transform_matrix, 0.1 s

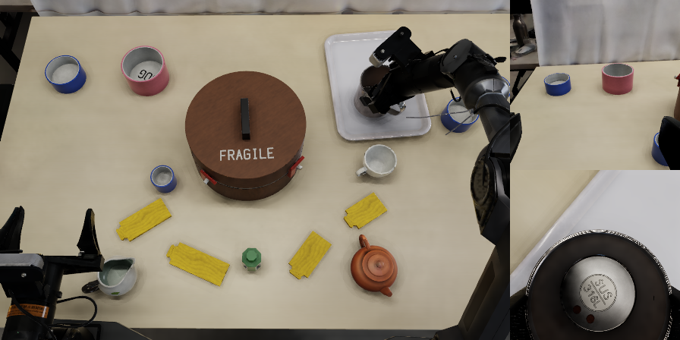R 505 -238 78, 37 35 -86, 70 -71 1, 79. L 185 304 195, 98 6 -17, 4 -99 -10, 100. Camera 8 -16 849, 37 3 -93, 3 -100 -1
right matrix: 0.607 0.705 0.366 0.505 0.612 -0.709 0.350 -0.238 0.507 0.011 -0.862 0.078; gripper: 0.079
left matrix: 0.171 0.042 0.984 0.185 -0.088 -0.994 0.057 0.304 0.981 -0.097 -0.166 0.195; gripper: 0.100

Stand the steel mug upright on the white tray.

right matrix: 0.608 0.716 0.343 0.500 0.621 -0.698 0.356 -0.233 0.494 -0.003 -0.869 0.069; gripper: 0.069
